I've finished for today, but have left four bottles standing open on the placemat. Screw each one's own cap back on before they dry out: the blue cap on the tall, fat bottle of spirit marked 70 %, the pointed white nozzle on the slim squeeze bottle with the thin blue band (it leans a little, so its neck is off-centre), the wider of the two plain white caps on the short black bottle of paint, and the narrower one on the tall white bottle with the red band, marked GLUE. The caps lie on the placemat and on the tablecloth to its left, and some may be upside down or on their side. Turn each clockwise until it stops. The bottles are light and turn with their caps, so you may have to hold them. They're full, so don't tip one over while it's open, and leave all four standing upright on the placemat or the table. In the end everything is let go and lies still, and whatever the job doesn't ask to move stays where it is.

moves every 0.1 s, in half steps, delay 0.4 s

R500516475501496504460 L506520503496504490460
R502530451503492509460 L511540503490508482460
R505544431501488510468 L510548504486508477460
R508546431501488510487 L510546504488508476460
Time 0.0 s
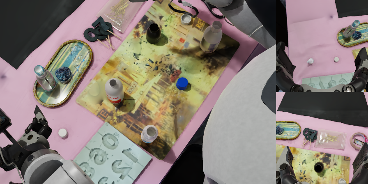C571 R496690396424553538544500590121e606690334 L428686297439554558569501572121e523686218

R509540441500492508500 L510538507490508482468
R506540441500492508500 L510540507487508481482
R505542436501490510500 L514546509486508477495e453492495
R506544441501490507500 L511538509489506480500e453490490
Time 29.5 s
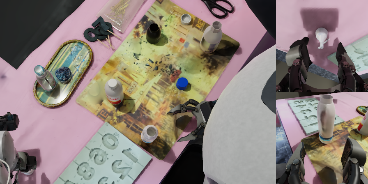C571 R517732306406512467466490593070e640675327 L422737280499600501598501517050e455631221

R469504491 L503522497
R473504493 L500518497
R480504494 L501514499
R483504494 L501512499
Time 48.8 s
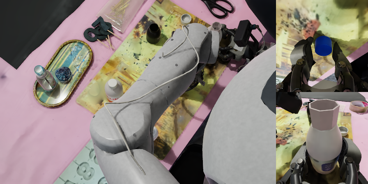C571 R549734378408510538538500593059e649666326 L531744343500600500600500493035e491650282

R499496499 L500496500
R497494497 L500494497
R493490493 L496472487489488500490
R492486491 L492452477480476500490
R482488476 L490434482479470501490
R474492464 L492430480476470501490
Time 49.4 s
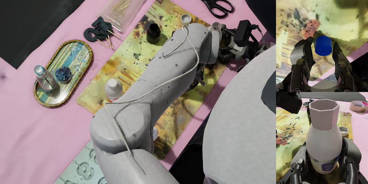C571 R549734378408510538538500593059e649666326 L531744343500600500600500492035e491649283

R467494457 L493428484479470504490
R468494459 L495432486482470507490
R465494459 L494436489486472505490
R464494460500502503490 L496438493487474504490e491444517
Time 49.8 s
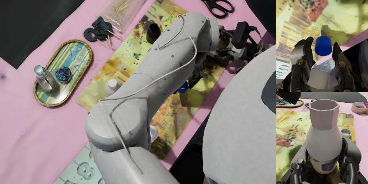C571 R545732374408510538538500593059e649666324 L529733337501599483599501512035e490644284

R462494459 L493444499491476503490e490442513
R464494457 L484452504497480506490
R465494459 L486460508503484500490
R464494460 L491462514507488496490
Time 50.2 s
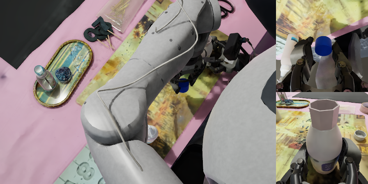C571 R539732365408510538538500592059e647667320 L529720334504596471594506533035e488637286

R464496460 L493468521513490496490e476470490
R465496461 L494472523516494496490e479456493
R478496477 L490482513511498500490
R483498480 L493490513510496504490
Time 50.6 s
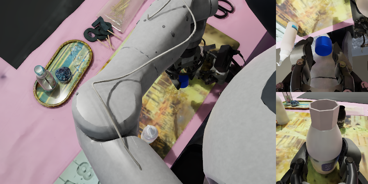C571 R533732357408510538539500592059e644669315 L526712335506596472590507544035e485629287

R483500480 L501492513511494503490
R482500479 L494490514513496507490
R485500484 L494494508510498504490
R490500490 L494496506506500503490
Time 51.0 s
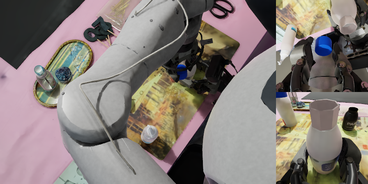C571 R528732351408510539539500592059e641671312 L526709339510598482588500548035e482623285

R493502493500502500490 L501496504507496504490
R493506493 L507496510511492509490e517446512
R492506491 L503496509511494511490
R492506491 L501496510511496511490
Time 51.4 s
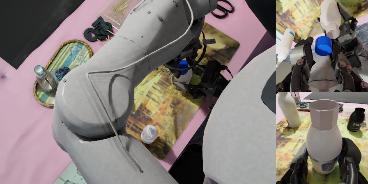C571 R525732347408510538539500592059e640672311 L525708341507599489587499549035e482615286

R492504494 L501496507510496510490
R494502497 L501498501506498506490
hold
Le504492501
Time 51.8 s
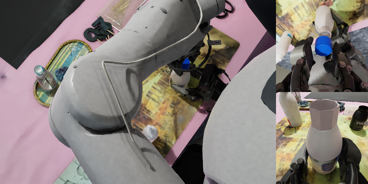C571 R524734346409510539539500592059e638673310 L527707344502600498584499554035e484609287

Le506492503
hold
hold
L503510497
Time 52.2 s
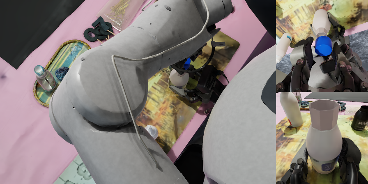C571 R523734346409510539539500592059e638673310 L527707344500600500583500555035e485606288

L501522496
L500528494e514498509
L499522496e518488510
L493518499
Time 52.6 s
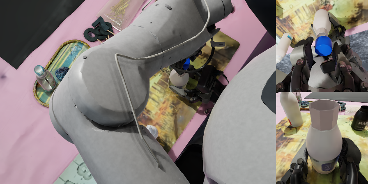C571 R523734346409510539539500592059e638673310 L527707344500600500583500555035e486605288

L494520500
L499522499
L501520499e514498509
L501518499e518496510
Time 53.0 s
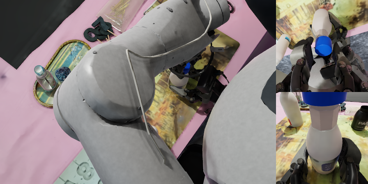C571 R523734346409510539539500592059e638673310 L527712343500600500584500555035e487606289

L500514500497518500490
L500510500499536499490
L500506500500544500490
L500502497501546501490
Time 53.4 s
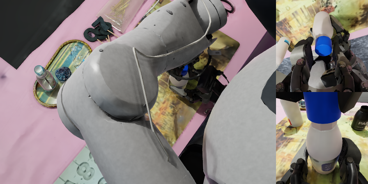C571 R523734345408510539539500592059e638673310 L527716343500600500583500555035e489606290

L500498497500550503490e497502500
L500498497499554501490e489512497
L503500500499554499490
L500504500500554500490
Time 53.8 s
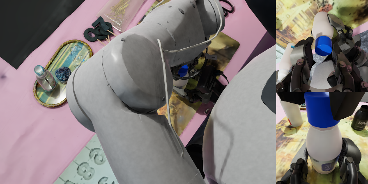C571 R523734346409510539540500592059e638674310 L527716343500600500596500529035e492603292

L500506500500556500490e492514497
L500504500500556500490e482524496
L501502499500554497490
L501500499499556499490
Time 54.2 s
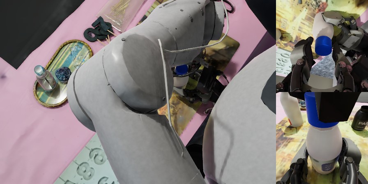C571 R523734345409510539539500592059e638674310 L527716343500600500599500489035e492604292

L500502497500556500490e487518496
L501506499500556500490e480532494
L501508499499554499490
L501508499499554499490
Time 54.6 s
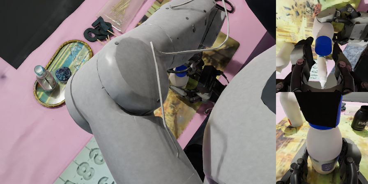C571 R523734346409510539539500592059e638674310 L527716343500600500586500449035e491606291

L501508499500554500490e487526496
L501508499500556500490e480536491
L503506497499554499490
L500500497499554499490e489518494
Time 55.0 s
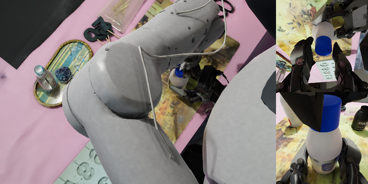C571 R523734345409510539539500592059e638674310 L527718343500600500558500418035e489609291

L500502497500560500490e482532490
L503502497499552499490
L500504497499550499490
L500502497499548499490
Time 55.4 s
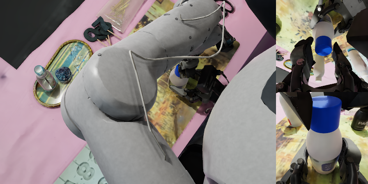C571 R523734346409510539540500592059e638674310 L527718343499600501519501402035e487612290

L500500497499540499490
L500502497500534500490
L500502497500530500490
L500504497497528500490
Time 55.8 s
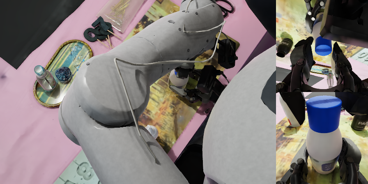C571 R523734346409510539540500592059e638674310 L527718343500600501481501402035e485615289

L500504497497528500490e517470512
L499502496499528501490
L500500500500500500490
L500500500500500500490
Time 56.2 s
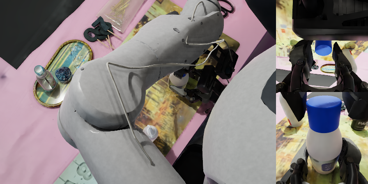C571 R523734346409510539540500592059e638674310 L527718343500600501459501409035e485616288

hold
L499498499
L500496497
hold
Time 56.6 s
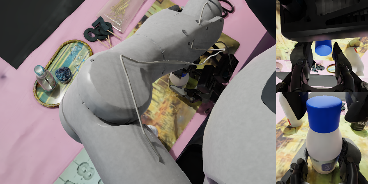C571 R523734346409510540540500592059e638674310 L527718343501600501451501413035e486613289

L500498500500514500490
L500502500500528500490
L500500500500500500490
L500500500500500500490
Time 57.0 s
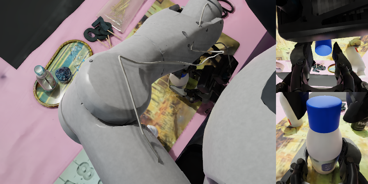C571 R523734346409510539539500592059e638674310 L527717343501600501450501414035e486613289

L500500500500506500490
hold
hold
hold
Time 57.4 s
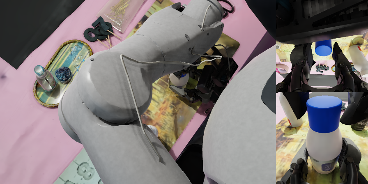C571 R523734346409510539540500592059e638674310 L527718343501600501443501418035e486613289

hold
R501500499500500500524 L500500500500500500521
R501500499500500500524 L500498500500500500521
R503500500500500500521 L500498500500500500518e517470509
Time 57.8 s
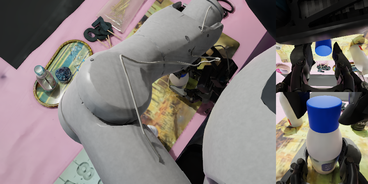C571 R523734346409510539540500592059e638673310 L527718343501600501442501419035e486613289

R506500503500502500505 L499496499e523462512
R524500493499492487500 L493488496497488494500
R543500484496484473500 L500482497497472483500
R557498492496480467500 L500476497499466479500
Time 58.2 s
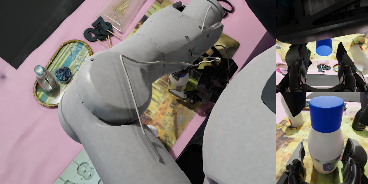C571 R523734345408510539539500592081e639672310 L528717343502600501442503419054e486611289

R559496503496480467500 L503474494499466479500e479474481
R556494523498480466500 L503476492496466479500e483472483
R551494535498480463500 L494478491495466483500
R538492550499484465500 L492482491492466483500
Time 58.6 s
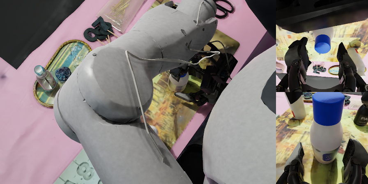C571 R529735342408525530530498595081e646667314 L527714342510600500455505411054e485607288

R528492560498484466500 L493482493490466482500
R515492567499486465500 L492484494492466480500
R508492574500486463500 L490486496490466479500
R496490574500486466500 L493488493488468479500
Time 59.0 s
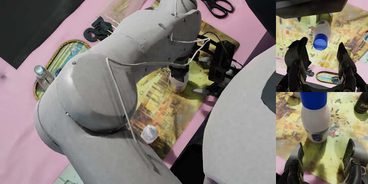C571 R539735348414549517517495599081e655657324 L528710340523597500478505403054e480604284

R491490579502488467500 L493488496487468481500e489492489
R482490576502488467500 L492488497487468481500e492490489
R479490576503488466500 L490486501487468481500
R477494576505490465500 L489486503488466479500
